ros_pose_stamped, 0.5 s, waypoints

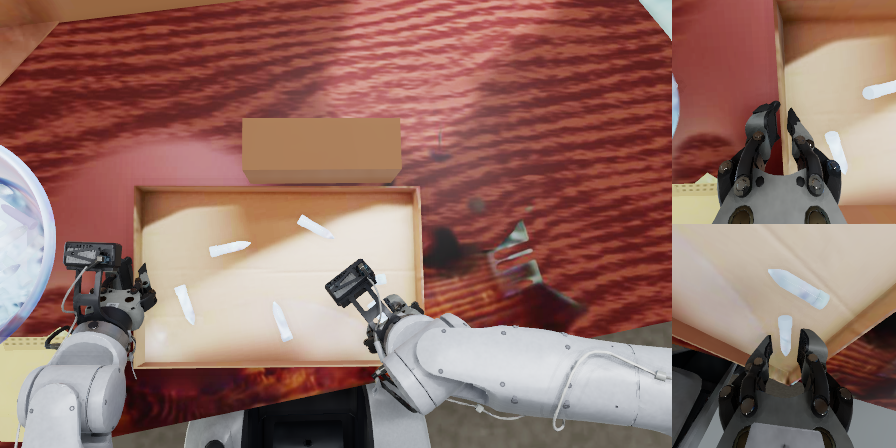R 237 -121 23, 14 10 -98, 60 -80 0, 36. L 318 275 22, 64 -2 -77, -3 -100 0, 9. Camera 294 -3 850, 12 -5 -99, -1 -100 5
right_pose: {position: {x: 0.2368, y: -0.1206, z: 0.0226}, orientation: {x: -0.944, y: -0.317, z: -0.083, w: 0.028}}
right_gripper: {position: 0.0358}
left_pose: {position: {x: 0.3184, y: 0.2748, z: 0.0216}, orientation: {x: 0.941, y: -0.012, z: 0.339, w: 0.005}}
left_gripper: {position: 0.0090}

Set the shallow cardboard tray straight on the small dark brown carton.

right_pose: {position: {x: 0.2354, y: -0.1224, z: 0.0437}, orientation: {x: -0.955, y: -0.275, z: -0.106, w: 0.024}}
left_pose: {position: {x: 0.3186, y: 0.2748, z: 0.0218}, orientation: {x: 0.941, y: -0.012, z: 0.338, w: 0.005}}
left_gripper: {position: 0.0000}
